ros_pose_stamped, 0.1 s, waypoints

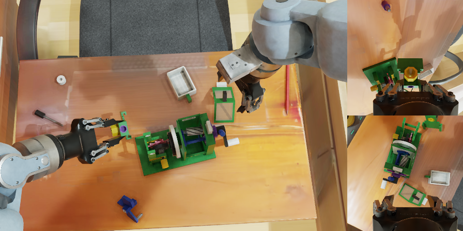R 445 -135 156, 2 17 -99, 88 46 9, 72. L 403 96 96, 40 -66 -63, 90 14 42, 30. Camera 102 -2 1099, 31 -2 -95, -5 -100 0
right_pose: {position: {x: 0.4455, y: -0.1353, z: 0.1555}, orientation: {x: -0.516, y: -0.853, z: -0.076, w: 0.035}}
right_gripper: {position: 0.0720}
left_pose: {position: {x: 0.4028, y: 0.0955, z: 0.0963}, orientation: {x: 0.649, y: 0.629, z: -0.096, w: 0.417}}
left_gripper: {position: 0.0300}

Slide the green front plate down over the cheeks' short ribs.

right_pose: {position: {x: 0.4447, y: -0.1351, z: 0.1551}, orientation: {x: -0.520, y: -0.850, z: -0.079, w: 0.032}}
left_pose: {position: {x: 0.3670, y: 0.0824, z: 0.1013}, orientation: {x: 0.586, y: 0.687, z: -0.244, w: 0.353}}
left_gripper: {position: 0.0193}
